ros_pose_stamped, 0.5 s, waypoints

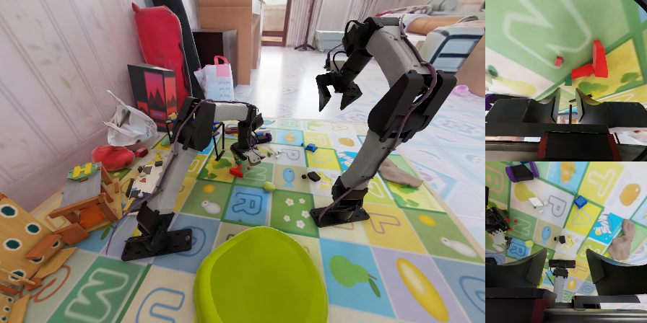R 279 -347 295, 46 3 -89, 1 -100 -3, 86. L 342 -2 41, -1 1 -100, -40 92 1, 33. Camera -300 100 550, 76 -14 -63, -17 -98 0
right_pose: {position: {x: 0.2787, y: -0.3471, z: 0.2955}, orientation: {x: -0.972, y: -0.003, z: -0.235, w: 0.016}}
right_gripper: {position: 0.0865}
left_pose: {position: {x: 0.3425, y: -0.0024, z: 0.0407}, orientation: {x: 0.202, y: -0.979, z: -0.005, w: 0.002}}
left_gripper: {position: 0.0335}

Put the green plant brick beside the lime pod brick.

right_gripper: {position: 0.0867}
left_pose: {position: {x: 0.3457, y: 0.0004, z: 0.0240}, orientation: {x: 0.204, y: -0.979, z: -0.005, w: 0.004}}
